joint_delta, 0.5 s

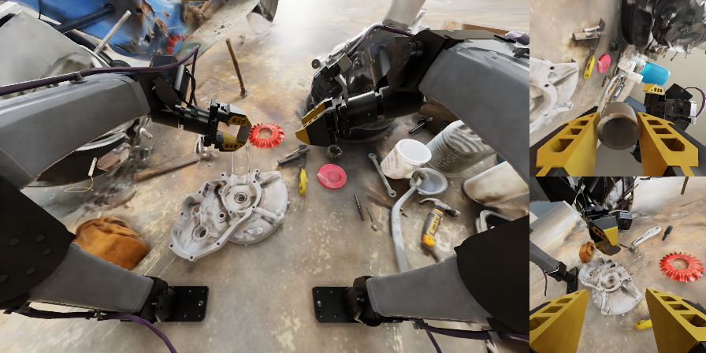R joints -3 96 89 -71 -62 -54, 338 -101 263, 14 88 -46, 88 -32 -35, 70. L joints -7 102 83 -50 63 -45, 358 37 225, 6 -90 -42, 39 -37 84, 42. Camera 53 -19 531, 51 1 -86, 0 -100 -1

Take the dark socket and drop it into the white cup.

R540510457627396512499 L469475445666594438458
